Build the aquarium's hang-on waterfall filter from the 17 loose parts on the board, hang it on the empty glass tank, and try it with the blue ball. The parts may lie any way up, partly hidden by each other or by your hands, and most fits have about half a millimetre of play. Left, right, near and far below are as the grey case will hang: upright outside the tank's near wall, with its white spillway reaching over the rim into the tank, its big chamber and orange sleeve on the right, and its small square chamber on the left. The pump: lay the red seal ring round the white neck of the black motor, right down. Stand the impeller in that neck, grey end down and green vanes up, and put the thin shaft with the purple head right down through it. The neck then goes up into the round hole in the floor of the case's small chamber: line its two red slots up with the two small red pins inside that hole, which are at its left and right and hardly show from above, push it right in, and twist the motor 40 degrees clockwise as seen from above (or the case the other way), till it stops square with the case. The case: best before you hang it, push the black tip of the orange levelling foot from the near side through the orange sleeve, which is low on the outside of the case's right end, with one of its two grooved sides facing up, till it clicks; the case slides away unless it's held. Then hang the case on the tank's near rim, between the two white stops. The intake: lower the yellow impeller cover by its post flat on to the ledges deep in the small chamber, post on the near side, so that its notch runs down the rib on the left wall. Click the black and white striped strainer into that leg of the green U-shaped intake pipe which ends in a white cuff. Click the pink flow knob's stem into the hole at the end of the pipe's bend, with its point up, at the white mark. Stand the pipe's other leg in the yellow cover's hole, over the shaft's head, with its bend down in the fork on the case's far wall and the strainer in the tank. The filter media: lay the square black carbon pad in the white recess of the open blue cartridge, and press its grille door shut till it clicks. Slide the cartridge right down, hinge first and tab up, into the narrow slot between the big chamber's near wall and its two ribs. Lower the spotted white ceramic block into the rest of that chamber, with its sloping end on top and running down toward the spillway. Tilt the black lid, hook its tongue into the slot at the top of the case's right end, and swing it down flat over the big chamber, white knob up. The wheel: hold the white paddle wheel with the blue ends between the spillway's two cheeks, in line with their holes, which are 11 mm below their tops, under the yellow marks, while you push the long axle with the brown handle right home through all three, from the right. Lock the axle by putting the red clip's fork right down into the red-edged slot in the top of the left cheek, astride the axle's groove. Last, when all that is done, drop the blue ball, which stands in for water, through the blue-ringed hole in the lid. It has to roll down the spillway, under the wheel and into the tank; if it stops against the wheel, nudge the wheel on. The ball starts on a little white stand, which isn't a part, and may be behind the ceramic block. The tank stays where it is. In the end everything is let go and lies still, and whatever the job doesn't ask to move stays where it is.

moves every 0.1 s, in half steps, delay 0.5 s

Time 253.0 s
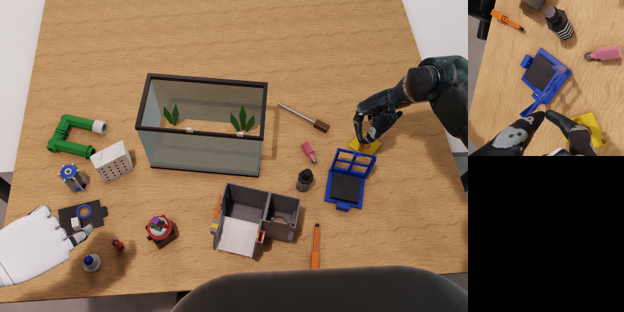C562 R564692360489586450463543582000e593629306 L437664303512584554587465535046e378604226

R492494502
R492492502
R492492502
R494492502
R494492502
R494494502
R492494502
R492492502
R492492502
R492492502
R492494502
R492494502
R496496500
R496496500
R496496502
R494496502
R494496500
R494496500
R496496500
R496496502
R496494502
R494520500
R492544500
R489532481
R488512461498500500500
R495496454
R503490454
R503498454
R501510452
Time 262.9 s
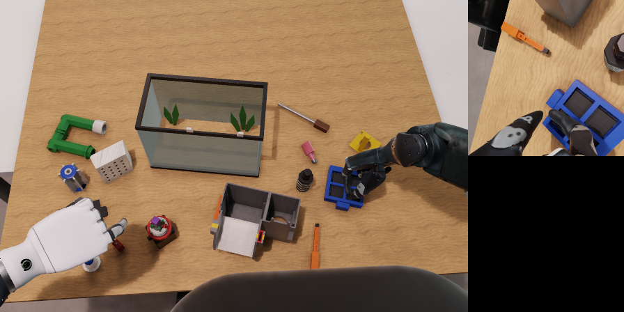C562 R558702334487586451462541583008e610624296 L451667308511584554592471526042e379608241

R523460483512506507505 L556514509502512506500
R523458483511508509518e531460458 L557510512502512504494
R523450477513508511518e533456448 L565510520504514506494
R523434477517506511509 L579510523506518508500
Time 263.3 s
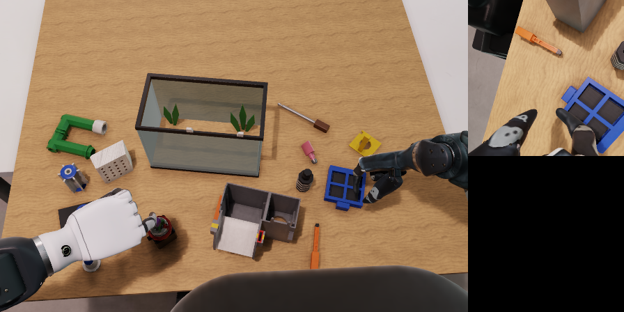C562 R561694331481589458463534587024e617616290 L462668312511583555596476517035e383612254

R517446489515504509500 L557506514504514506500e537526552
R519452481513506509500 L557508512502514506500e539528550
R522446475515506511500 L563518516502514508500
R526440470517508511500 L577524517501518510500
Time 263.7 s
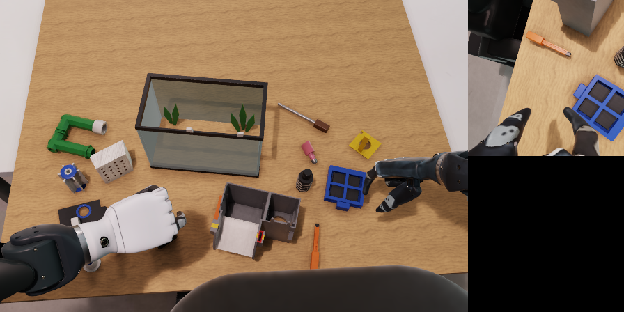C562 R565688326475590464466526590040e624611282 L474672314511583554598481509029e388616267

R523456481513508509500e521474443 L558514510502514506500
R512476493508504504500e508478472 L555514511504512506500
R500480504 L559522516503514510500
R492478507506498502500 L569526516503516510500
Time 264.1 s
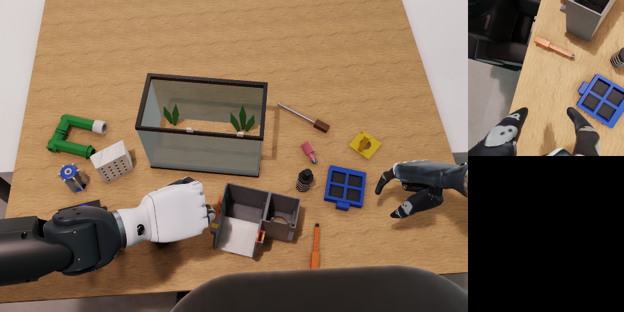C562 R568679321469591473467516593043e630606273 L485673318512583555599486500028e396620278

R494488502 L553516511504512506500
R496492502 L542518507502510506500
R496494502 L536524506502508506500
R494492500 L534522506502508504500e533524518
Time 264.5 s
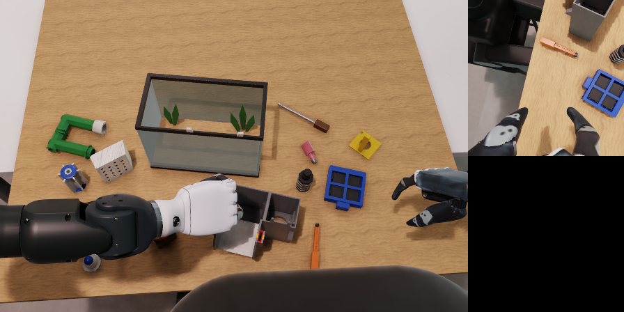C562 R572674318465591480470509595043e634603264 L498678321512583555599492490028e408623289

R494492500e494484502 L528520504500508504500e525522514
R496494500e494482502 L522518503
R492484507 L518514503500504502500
R487482509506498502500 L516512501
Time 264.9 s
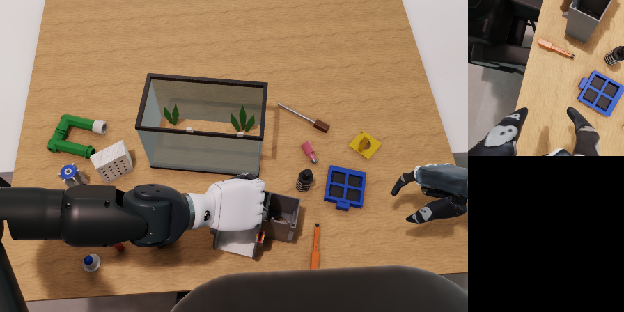C562 R572673318465592481470509595043e633602264 L506681323512582555599496484028e416625295

R492490504 L514512503
R494492502 L514512501502504502500
R494492502 L512512501
R494492502 L508510498
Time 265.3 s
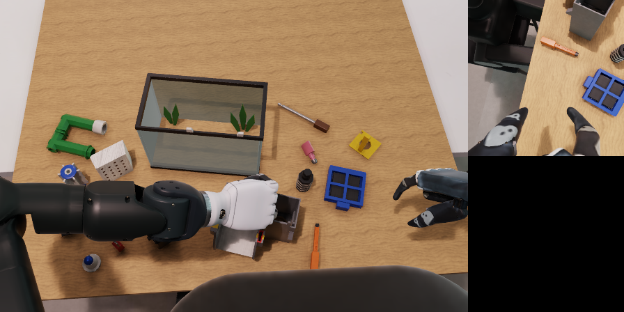C562 R572674317465591479471510595044e633600264 L511684325512583555598499480028e421628297

R494494500e494488502 L506506498
R494494500e494488502 L502504498
R490486505
R490484507504496504500
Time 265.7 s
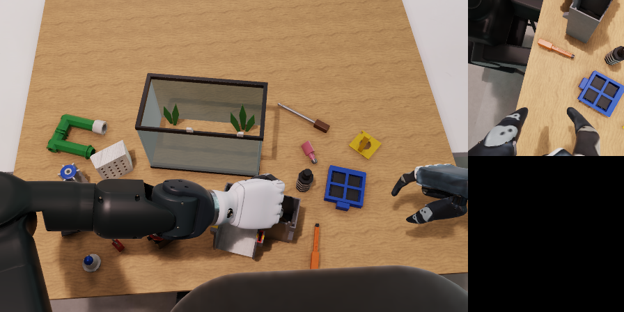C562 R572673318465591481470509595044e633600264 L513686326512582556598500479028e424629299

R492490502
R494492502
R496494500
R496494500
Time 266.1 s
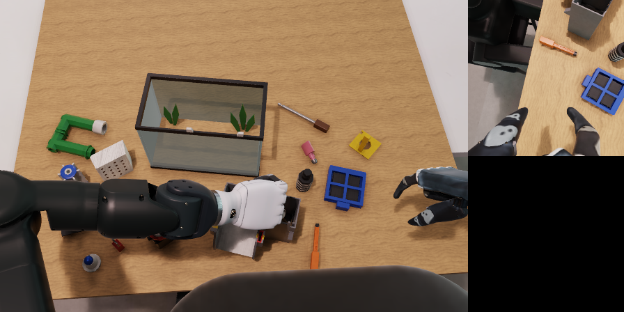C562 R573674318465592480471510595044e632599264 L514686326512582556598500478028e425629299

R496494502
R496494502
R494494500
R494494500
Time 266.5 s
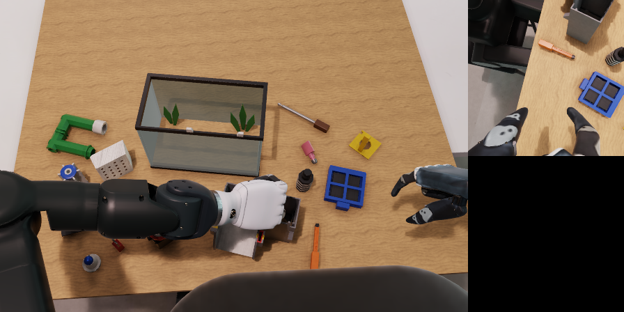C562 R572673318464591480470509595044e632599265 L514687325512582556598501478028e425629299

R496494500
R496494500
R494494500
R494494500
R494494500
R496494500
R496494500
R496494500
R496496500
R496496500
R496496500
R496496502
R498496502
R498496500
R496496500
R498496500
hold
hold
R498496500
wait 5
L502514504
L504524508
L504528506
L504522502
L504516502
L502516504
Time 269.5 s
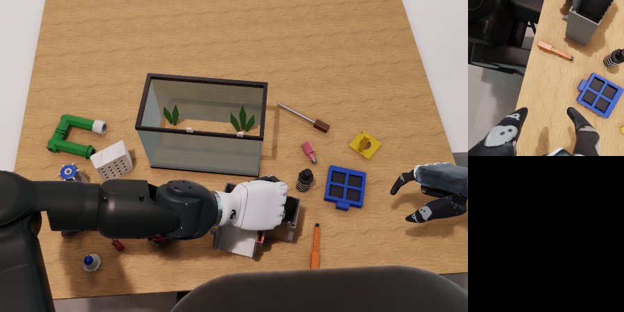C562 R571672318464591481470508595044e632598265 L514687326512582556597500478028e425630299

L502516506
L502516504
L502514504
L502510502e506496502
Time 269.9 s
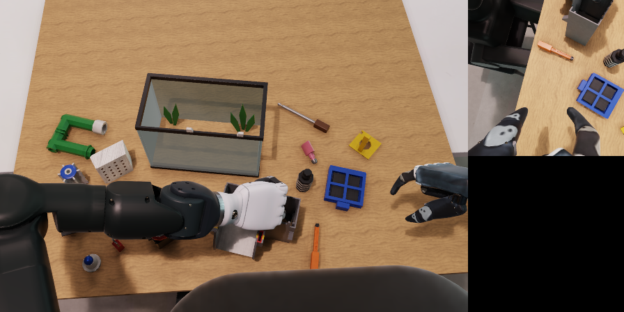C562 R571672318464591481469508595044e632598265 L515691327512582556597501478028e426632299

L500506502e504492502
L498504502
L498500504
L498500504
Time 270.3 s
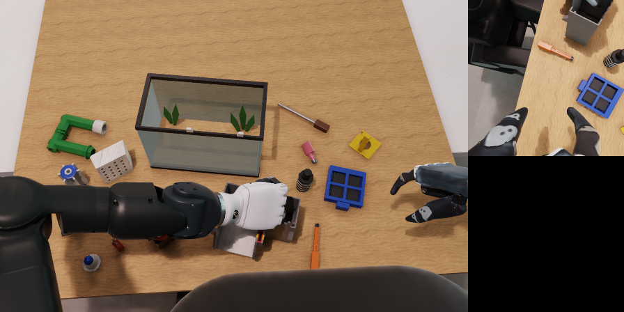C562 R571672318464591481469508595044e632598265 L515694328512582556597501478028e427634299

L496500504
hold
hold
L498500502498500500475
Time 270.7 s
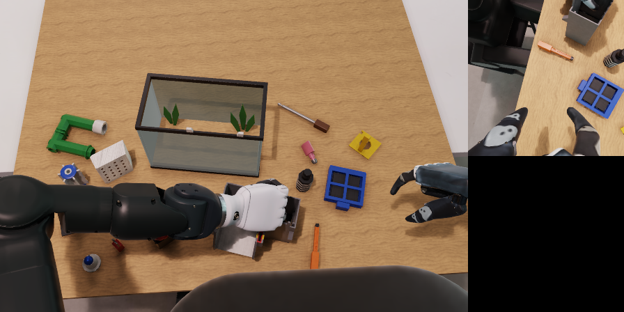C562 R571672318464591481469508595044e632598265 L516695328513582556597500477028e428634300

L498500502498500500475
L500500500500500500495
L500500500500500500495
L500500500500500500495
L500468502
L498436502
L502442506
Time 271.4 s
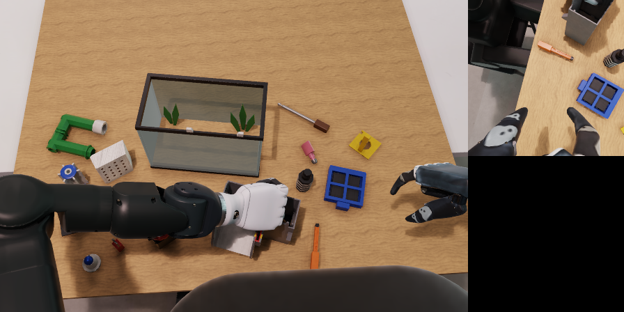C562 R571672318464591481469508595044e632598265 L516695328513583555597500477010e428633300

L507460512508500496495
L506484504
L506490502
L506490502
L506490504
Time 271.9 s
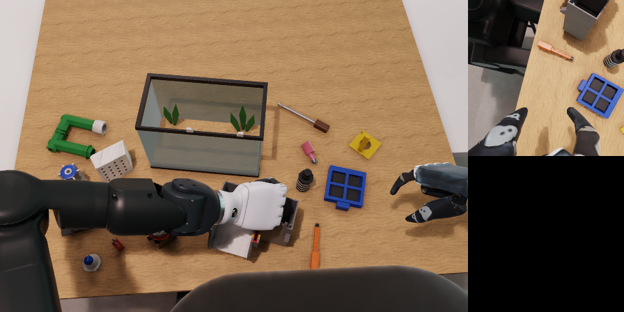C562 R571672318464591481469508595044e632598265 L515691327512584553597501477010e427630300

L506488504
L506488504
L506490502
L506490502
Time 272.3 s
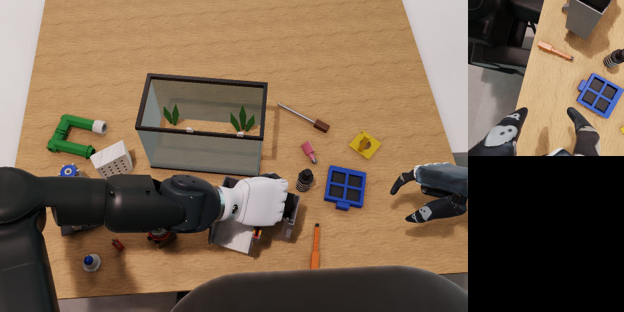C562 R571672318464591481469508595044e632598265 L515689328512583554597501477010e427628300

L506488502
L506488504
L506488504
L506490504
L506490502
L506488502
L506488504
L506490504
L506490504
L506490504
L506488502
L506488502
L506490504
L506490504
L504490504
L504490502
L504490504
L504490504
L504490504
L504490504
L504490498502516496495
L505492490504532496495
L497498486502538500495
L495500484502538502495e506462504
L497500484502538500495e514456507
L499498484504540502495
L499498486504538502495
L501500480502538500495
L501500480500538500495e533470510
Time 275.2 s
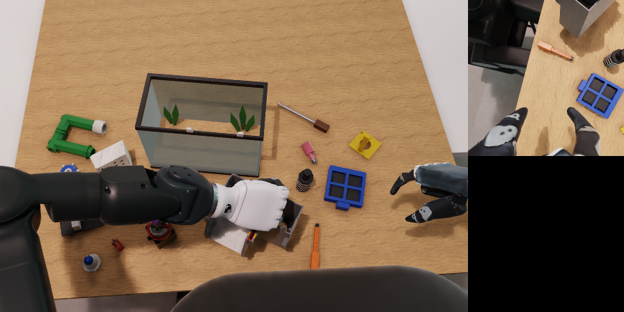C562 R571672318464591481469508595044e632598265 L516688324525582551590500456010e426626300

L501502480500538502495e543464513
L503498484504540502495
L503496482502540500495
L503500482502538500495
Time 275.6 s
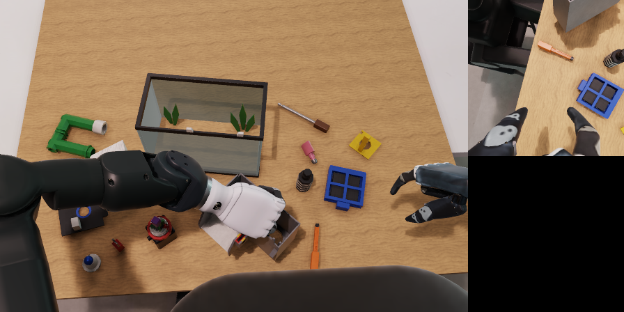C562 R571672318464591481469508595044e632598265 L515688320541581543571501430010e430620301

L503502482502538500495e549482511
L505500488500522500495e540480506
L504506494502512502495
L502508496500510500495
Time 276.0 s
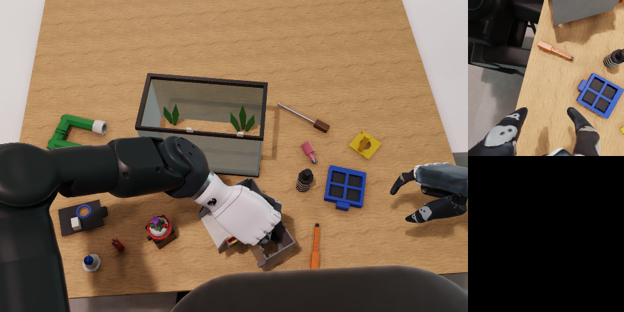C562 R571672318464591481469508595044e632598265 L515689315550581531552501414010e435616303

L500514494498510500495
L500516492498510500495
L503518490498510500495e520506503
L502514492498508500495e518502503
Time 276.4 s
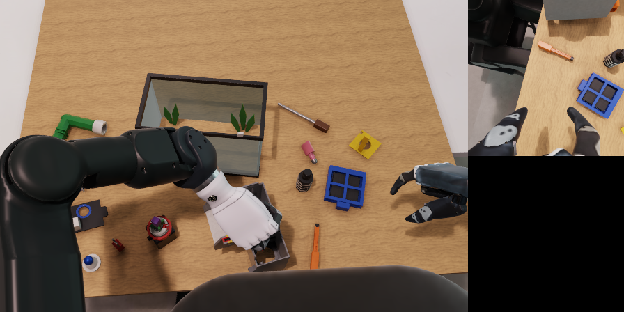C562 R571672318464591481469508595044e632598265 L515689312555580521533503406010e442615304

L500506494
L502498496
hold
hold
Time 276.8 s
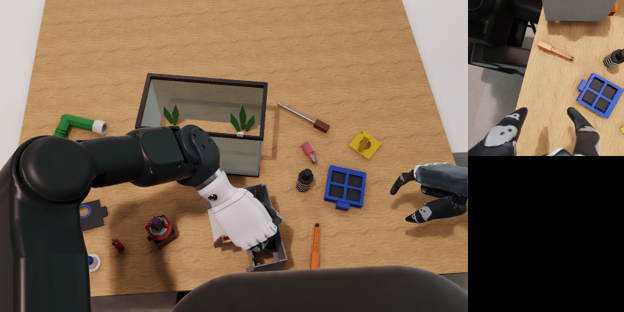C562 R571672318464591481469508595044e632598265 L515692312557580518525503403010e444616305

L502502500
L502506500
L502510498
L502512496
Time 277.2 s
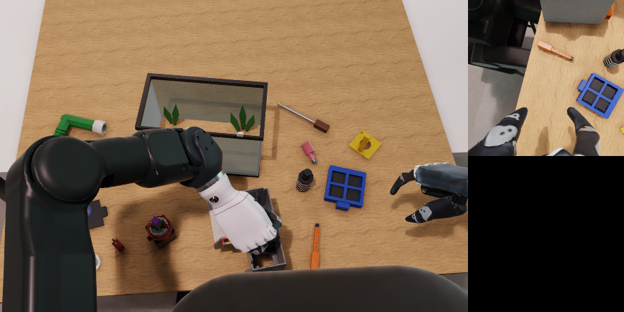C562 R571672318464591481469508595044e632598265 L515693311557580516523503403010e446616305

L500514498
L500514498
L500510496
L500506496
L500506496
L500506496
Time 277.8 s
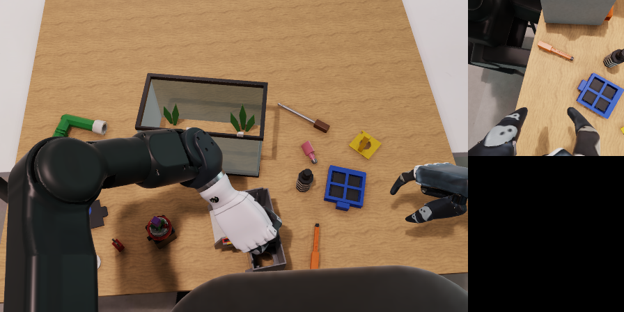C562 R571672318464591481469508595044e632598265 L515694311557580516524503403010e446617305

L500506498
L500506496
L500506496
L498506496
L498504496
L500504498
L500506498
L498506498
L498506496
L498506496
L500506498
L500506498
L498506496
L498506496
L498506498
L498504498
L498506498
L498506498
L498506496
L500506496
L500506498
L498504498500498500525
L498506496500498500525
L500504496498500500515
L496506498498500502505
L496508498
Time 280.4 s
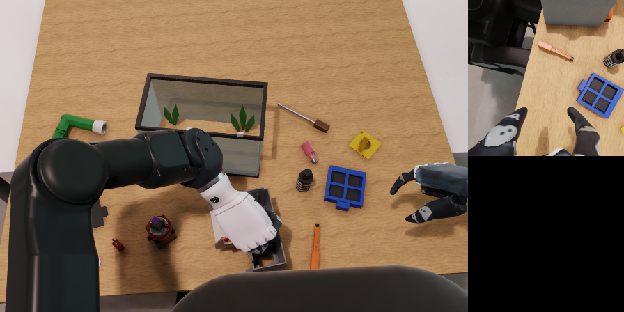C562 R571672318464591481469508595044e632598265 L515695312558580516524503403010e447618305

L496508496
L496506498
L496506498
L496508496
